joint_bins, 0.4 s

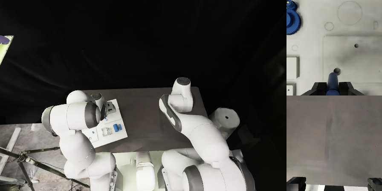R joints 0 -39 0 -159 -1 120 44, 331 -251 311, 1 -1 -100, 2 -100 1, 78. L joints 5 8 -3 -154 4 163 27, 411 263 95, 1 1 -100, 28 -96 -1, 15. Camera -178 -7 1208, 57 -4 -82, -6 -100 1

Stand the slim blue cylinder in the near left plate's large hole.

128 128 128 128 128 128 128 255 151 106 156 86 135 148 172 32
